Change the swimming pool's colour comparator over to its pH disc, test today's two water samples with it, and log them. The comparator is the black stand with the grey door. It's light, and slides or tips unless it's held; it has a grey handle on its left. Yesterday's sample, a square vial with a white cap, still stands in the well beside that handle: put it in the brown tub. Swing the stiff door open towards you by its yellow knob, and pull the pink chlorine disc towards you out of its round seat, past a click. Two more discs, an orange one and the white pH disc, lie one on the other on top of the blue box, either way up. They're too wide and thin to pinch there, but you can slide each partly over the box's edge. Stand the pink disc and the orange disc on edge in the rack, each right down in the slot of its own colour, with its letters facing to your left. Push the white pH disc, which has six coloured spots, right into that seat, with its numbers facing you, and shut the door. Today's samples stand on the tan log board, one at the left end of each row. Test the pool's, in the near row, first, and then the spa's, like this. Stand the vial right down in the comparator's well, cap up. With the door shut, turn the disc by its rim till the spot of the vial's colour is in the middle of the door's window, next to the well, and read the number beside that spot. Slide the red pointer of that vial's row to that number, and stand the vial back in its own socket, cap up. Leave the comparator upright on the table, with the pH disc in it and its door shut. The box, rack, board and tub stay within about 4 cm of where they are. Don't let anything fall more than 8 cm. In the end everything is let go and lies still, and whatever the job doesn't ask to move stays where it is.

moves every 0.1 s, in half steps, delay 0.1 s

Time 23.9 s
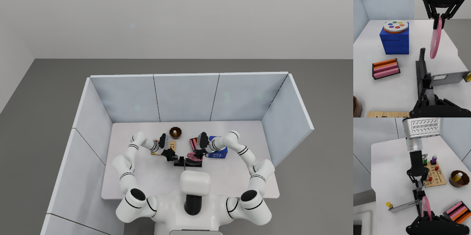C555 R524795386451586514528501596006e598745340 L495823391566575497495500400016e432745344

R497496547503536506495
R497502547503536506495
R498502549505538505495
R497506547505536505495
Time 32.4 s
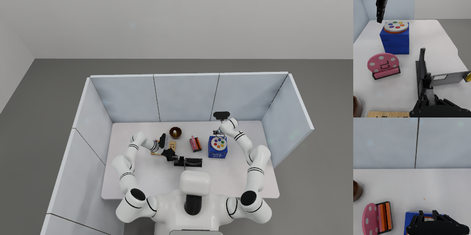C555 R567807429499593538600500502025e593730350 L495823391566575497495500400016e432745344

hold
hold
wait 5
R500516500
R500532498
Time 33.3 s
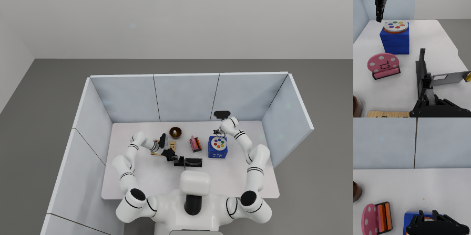C555 R567806429499593537600501502025e592729351 L495823391566575497495500400016e432745344

R502532496
R503522496
R503510490
R504508479
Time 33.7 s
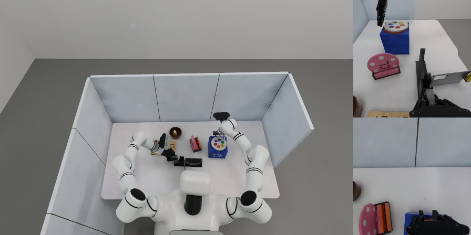C555 R566810429498593537600501502025e591731350 L495823391566575497495500400016e432745344

R507506471
R510504469
R512504464
R512504464
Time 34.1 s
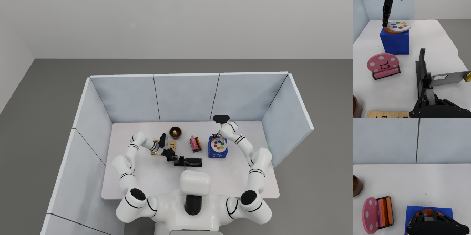C555 R566811423498593538600501502025e596733348 L495823391566575497495500400016e432745344

R511504473
R510504483
R507486489505490495500
R507468493511480495500
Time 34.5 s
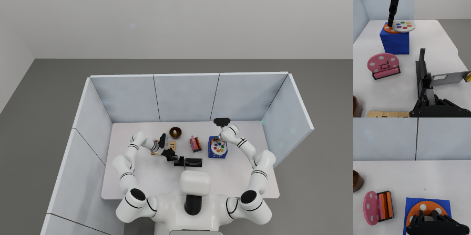C555 R566810419498592538600501504025e600735345 L495823391566575497495500400016e432745344

R509474493515472494500
R513488490517470492500
R510498485517470492500e541524455
R510498487517470494500e539524453
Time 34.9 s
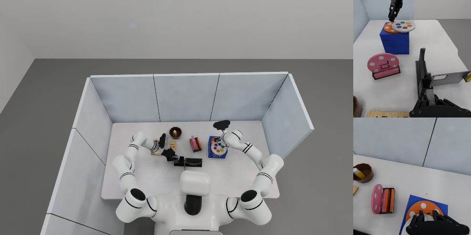C555 R566805417493588548597494525025e608735339 L495823391566575497495500400016e432745344

R508500485517472494500
R509498487517472494500
R508498485519470494500
R510496487519470494500
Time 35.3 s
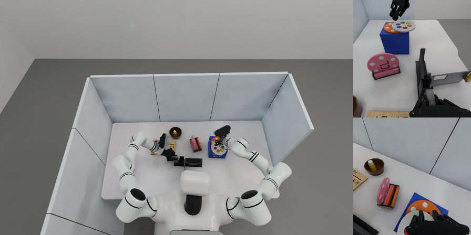C555 R566804415484581557588486545025e616738330 L495823391566575497495500400016e432745344

R510498485517470494500
R508496485519472494500
R508498483519472494500e527506442
R508500481521472493500
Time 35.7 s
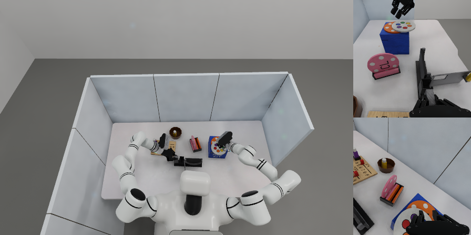C555 R566802413474573563575473561025e623738320 L495823391566575497495500400016e432745344

R508500483522476497500
R508500479522474495500
R510498481523476493500
R514500480525478493500
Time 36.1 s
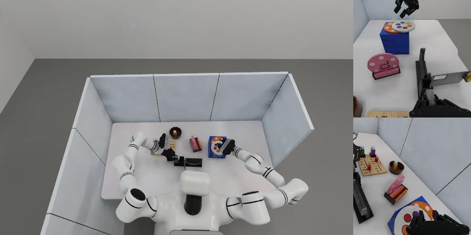C555 R565800409463563569559459569025e627737310 L495823391566575497495500400016e432745344

R511502477527480491500
R515502476529482490500
R511506473531486488500
R517508470531492486500
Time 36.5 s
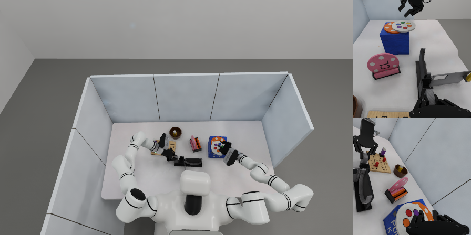C555 R567800405456550574545441567025e629736301 L495823391566575497495500400016e432745344

R510510465531496486500
R512512464530498484500
R510514465530500484500
R512512466530502482500
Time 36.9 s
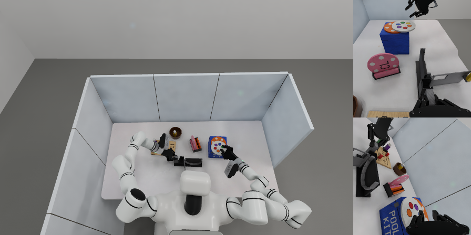C555 R569800399458537583533421552025e624745287 L495823391566575497495500400016e432745344

R510512467528502483500
R508510467530502482500
R509512471530504480500
R507514471528506481500
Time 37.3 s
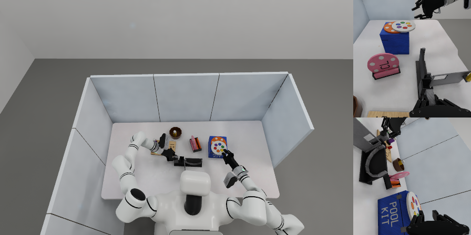C555 R571802393462523590520407532025e615753276 L495823391566575497495500400016e432745344

R505522477530508482500e455534491
R502528484528508483500e461534513
R502518496515506492500
R496508502512502497500
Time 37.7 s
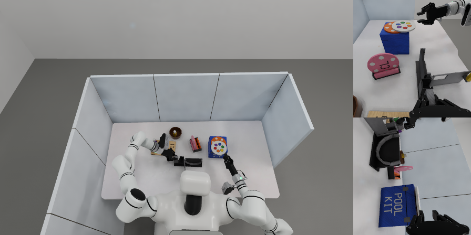C555 R573807389469510595507401513025e606760274 L495823391566575497495500400016e432745344

R496514500511502495500
R496518500509502495500
R494512503508502497500e491512523
R496510502507502495500e495510523
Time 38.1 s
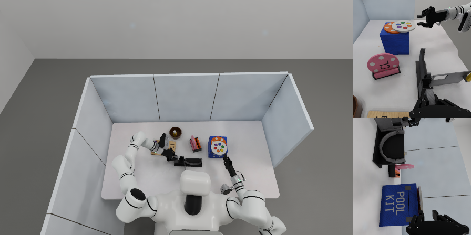C555 R572809389471505596504400506025e602764277 L495823391566575497495500400016e432745344

R496508502506502497500
R496510500506502497500
R496510500506500497500
R496506500
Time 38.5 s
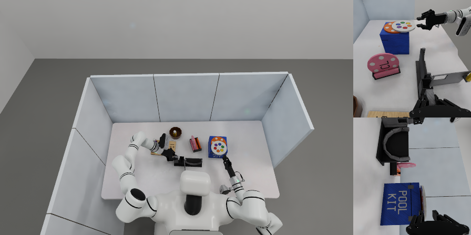C555 R572812390473501596501400501025e600766281 L495823391566575497495500400016e432745344

hold
hold
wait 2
R491500511
R486500522
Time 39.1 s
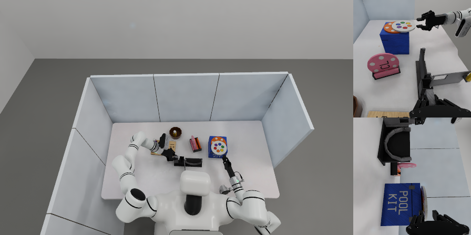C555 R572812390472500596500400500025e599767282 L495823391566575497495500400016e432745344

R485498524
R488498520
R492500515
R496498515
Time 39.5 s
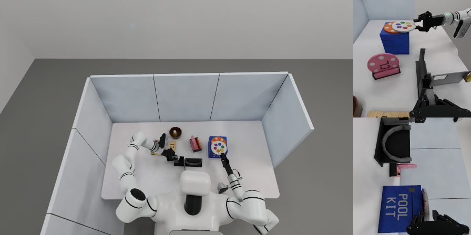C555 R569812394472500596500400500025e598767285 L495823391566575497495500400016e432745344

R497500512
R497502512
R497502510
R497500510
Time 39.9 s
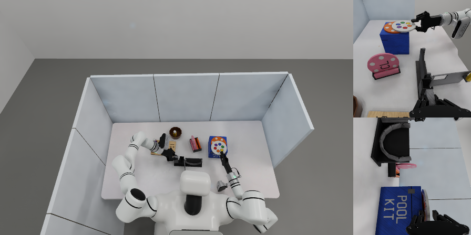C555 R568812396472500596500400500025e597768286 L495823391566575497495500400016e432745344

R499500508
R501500506
hold
hold
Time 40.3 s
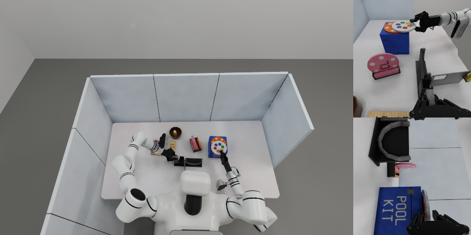C555 R568811398472500596501400500025e597768287 L495823391566575497495500400016e432745344

hold
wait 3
R500502500500500498475
R500502500500500498475
R500500500500500500486
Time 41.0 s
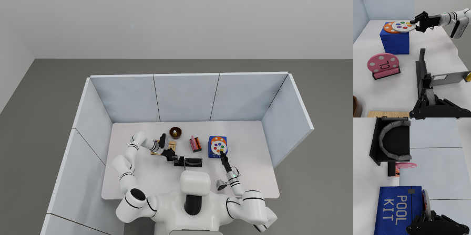C555 R568812398472500596500400500010e597768287 L495823391566575497495500400016e432745344

R500500498500500500495
R500500498500500500495
R498500500500500500495
R496468498494498503495
R494436497488496503495
R497446488478490503495
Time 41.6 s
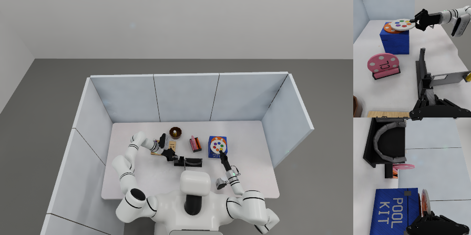C555 R566807399471502596501400503006e600766284 L495823391566575497495500400016e432745344

R498474486466486504495
R494482487462486504495
R490480487464486502495
R489482489462486501495
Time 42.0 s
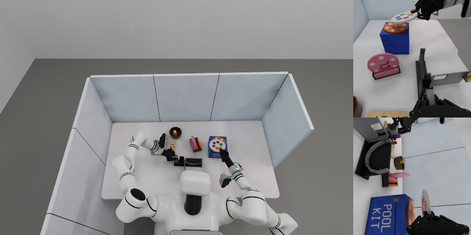C555 R564800397462522590505403525006e614755279 L495823391566575497495500400016e432745344

R487478491462486501495
R485474492464486498495
R485476490463488496495
R483476490463488496495
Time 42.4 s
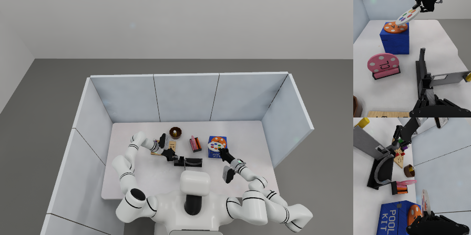C555 R562796395455545577503415552006e626742287 L495823391566575497495500400016e432745344

R480478488463488496495
R480478488463490494495e523416588
R477480489463492494495e508424586
R472484485463494496495
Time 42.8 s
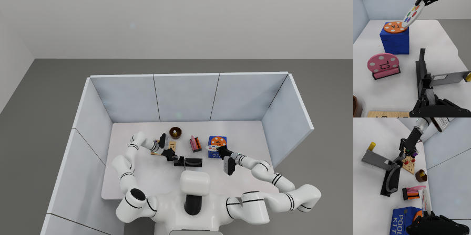C555 R558792392451565558498432574006e632727304 L495823391566575497495500400016e432745344

R472488485463494494495
R467498480461496497495
R461502476464500498495
R454516467462502501495
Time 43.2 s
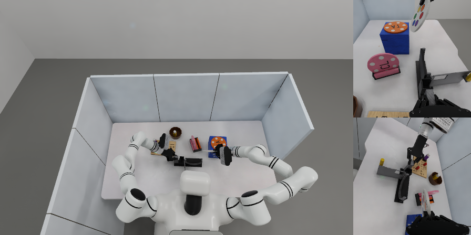C555 R552792388452579537495455589006e629717320 L495823391566575497495500400016e432745344

R447524464462504501495
R443530462462506499495
R441530461463506496495e445524565
R440538469469506494495e439530562
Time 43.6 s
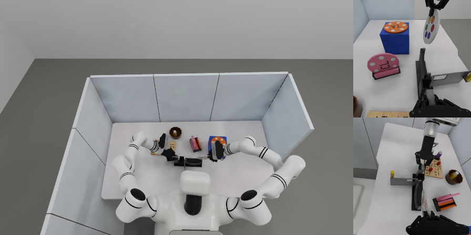C555 R543797381454587516500482598006e621718333 L495823391566575497495500400016e432745344

R441548475473506491495
R456538483481504492495
R464538500492500497495
R473542511
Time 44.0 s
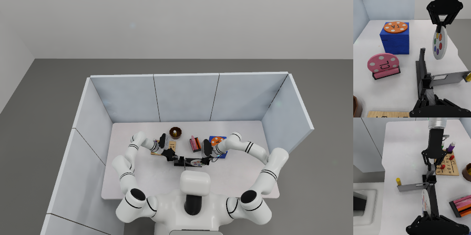C555 R533805377459591503505499600006e610723343 L495823391566575497495500400016e432745344

R477542511498500498495
R485524506
R487520506
R489522507
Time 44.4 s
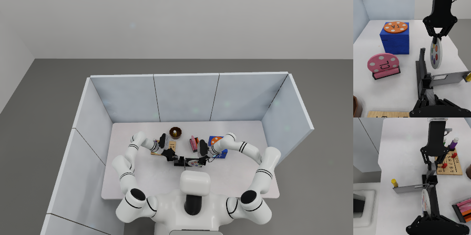C555 R530812379460591502505500600006e605727345 L495823391566575497495500400016e432745344

R491522507
R493518507
R493514505
R494512503
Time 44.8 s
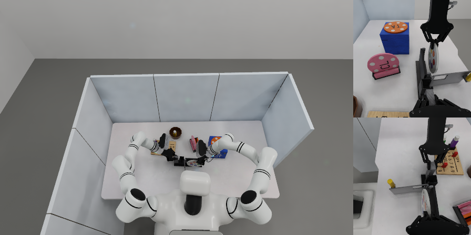C555 R528816381460591502505500600006e602729346 L495823391566575497495500400016e432745344

R494510503
R497510504
R495510505
R496510502
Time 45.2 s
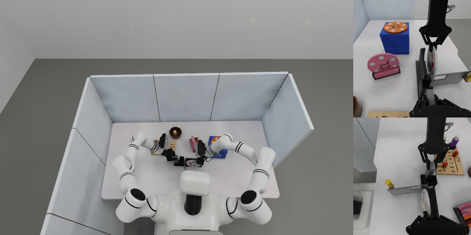C555 R527817382460591502505500600006e601730346 L495823391566575497495500400016e432745344

R498506500
hold
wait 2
R499502506
R497502510
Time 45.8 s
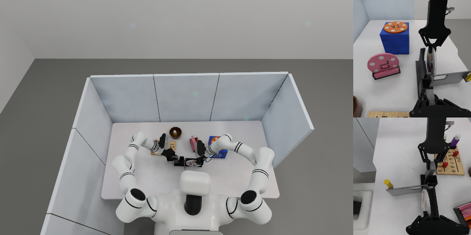C555 R527818383460591502505500600006e600731347 L495823391566575497495500400016e432745344

R498500514
R498498516
R498498520
R499498522
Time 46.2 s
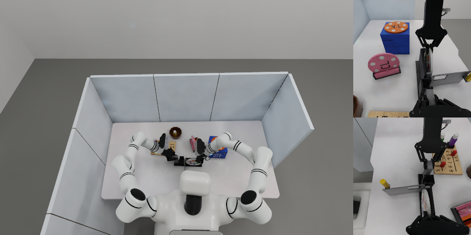C555 R527819385460592502504500600006e598731348 L495823392566575498496500400016e432745344

R498498516
R498498514 L500500496
R499498512
R500498514
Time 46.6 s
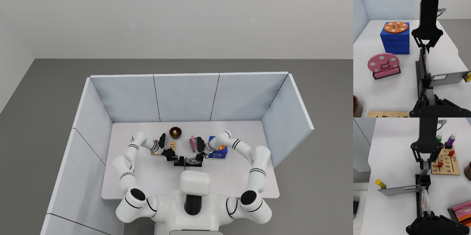C555 R527819388460592501504500600006e596731349 L495823392566575497496500400016e432745344

R499498512
R499498506
R500500500
R500502498
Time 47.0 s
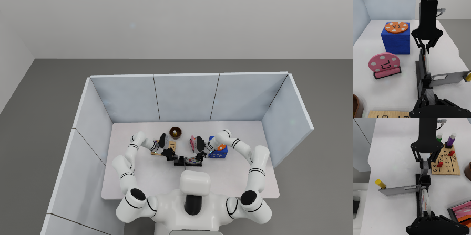C555 R527819388460592501504501600006e595731349 L495823392566575498496500400016e432745344

R502502498
hold
hold
hold
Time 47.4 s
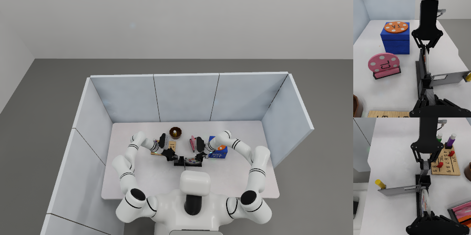C555 R527819388460591502504500600006e596731349 L495823392566575497496500400016e432745344

hold
R502500500500500500539
R500500500500500500539
R500500500500500500530
R500500498500500500511
hold
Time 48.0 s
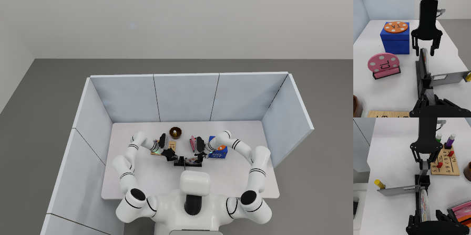C555 R527819388459591502504500600042e596731349 L495823392566575497496500400016e432745344

hold
hold
hold
R502460498
R500420498
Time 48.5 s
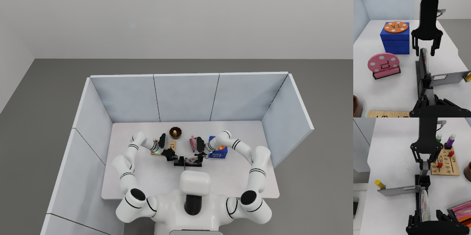C555 R527818388460591502505500600043e596731348 L495823392566575497496500400016e432745344

R480432482502508502500
R467466458502516502500
R470490449500514500500
R469494455502514500500
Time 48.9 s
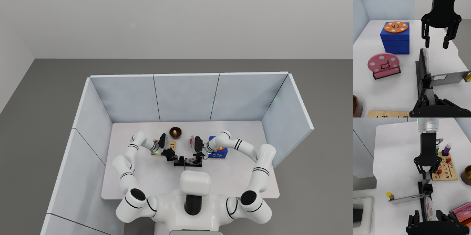C555 R522808381459591505513501599043e600726349 L495823392566575497496500400016e432745344

R462498450502516502500e500518496
R462498448502514504500e495524495
R461502446500516502500
R459502442500516502500
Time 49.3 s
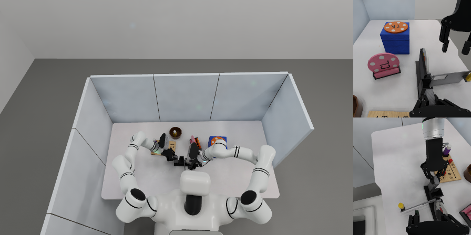C555 R515807372459591511527501596043e600728348 L495823392566575497496500400016e432745344

R457500445502512502500
R462512452502510502500
R467520460502510502500
R476520467500506502500
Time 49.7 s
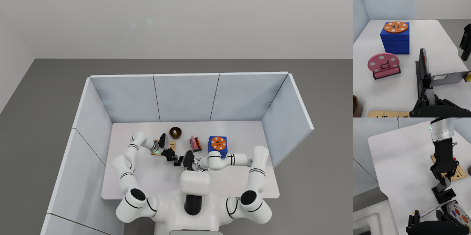C555 R508809362460590516538500593043e595732348 L495823392566575497496500400016e432745344

R486524482
R495528495e492532487
R498526498e494530487
R498514496
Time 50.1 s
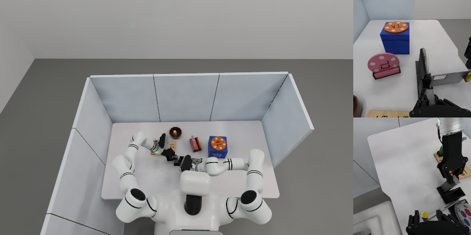C555 R506814359459590517539500592043e593738347 L495823392566575497496500400016e432745344

R498512498
R498514500
R500514500
R498512498
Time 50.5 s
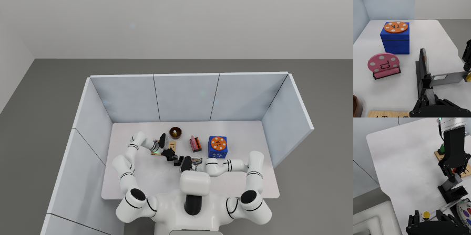C555 R506817359459590517539500592043e593740345 L495823392566575497496500400016e432745344

R498512498
R498512498
R498512500500500498500
R498506500
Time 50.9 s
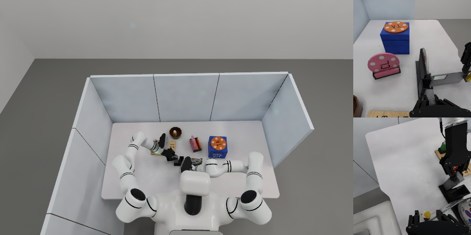C555 R506819359460590517540500592043e593742345 L495823392566575497496500400016e432745344

R498502498
hold
hold
R500500500500500500460
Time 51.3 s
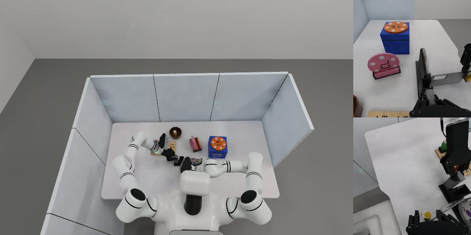C555 R506820359460590517540500592043e592742345 L495823392566575497496500400016e432745344

R500500500500500500460
R500500500500500500469
R498500500500500500486
R498500500500500500486
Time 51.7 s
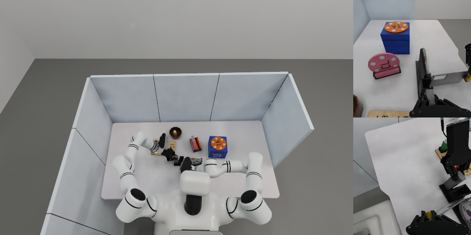C555 R506820358460590517539500592015e593742345 L495823392566575497496500400016e432745344

R500500500500500500486
R524500501500494500490
R548500500502488500490 L500500498
R566500510500488500490
R571502520500488498490 L496502500
R570504530500490498490e556470479 L494502501
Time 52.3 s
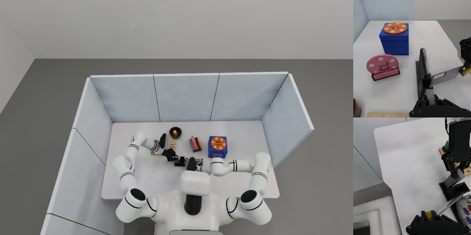C555 R513819358457590513529500596015e601738343 L496823391566575497495500400016e432745344

R567504534500490498490e548472480 L494502501
R563502543500492498490 L496500498
R560502549500492498490 L496500497
R555502558500490498490 L496500497
